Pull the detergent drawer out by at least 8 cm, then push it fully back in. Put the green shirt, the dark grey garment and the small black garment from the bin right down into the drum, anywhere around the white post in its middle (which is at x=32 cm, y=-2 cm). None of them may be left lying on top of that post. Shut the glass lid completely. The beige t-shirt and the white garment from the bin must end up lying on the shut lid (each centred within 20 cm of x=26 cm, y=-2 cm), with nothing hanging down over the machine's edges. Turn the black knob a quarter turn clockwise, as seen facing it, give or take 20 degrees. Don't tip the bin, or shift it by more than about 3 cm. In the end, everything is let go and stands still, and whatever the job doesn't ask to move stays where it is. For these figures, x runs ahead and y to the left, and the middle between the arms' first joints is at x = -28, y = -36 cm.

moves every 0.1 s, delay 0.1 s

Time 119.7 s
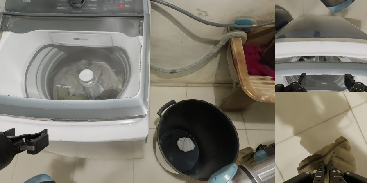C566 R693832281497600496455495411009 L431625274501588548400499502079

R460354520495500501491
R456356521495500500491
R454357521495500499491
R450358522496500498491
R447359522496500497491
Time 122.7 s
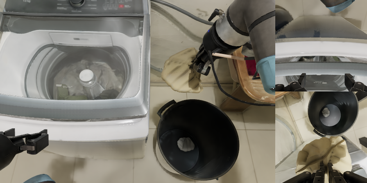C566 R539619323484597516465509407009 L431625274501588548400499502079

R354462518504495511491
R351477518503496510491
R349489518502497509491
R349504516502497507491
R349515515501498506491
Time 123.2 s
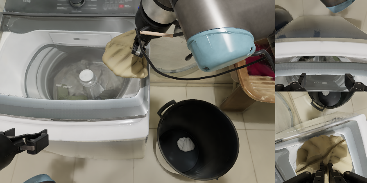C566 R495608329473594519468509406009 L431625274501588548400499502079

R355525511501499504491
R360533507500499503491
R377536504
R391537502
R406541501
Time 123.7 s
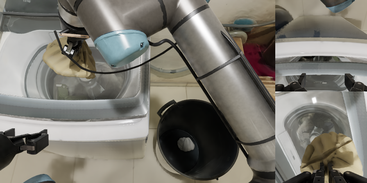C566 R453615333468593519469509405009 L431625274501588548400499502079

R417544500
R429549500
R437551500
R453546500
R465539500
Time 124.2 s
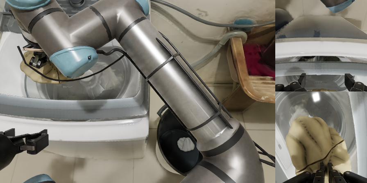C566 R429628333468593518469508405009 L431625274501588548400499502079

R476533501501500500518
R483529501501500500518
R489522501500500500518
R493515500500500500518
R496510500500500500509
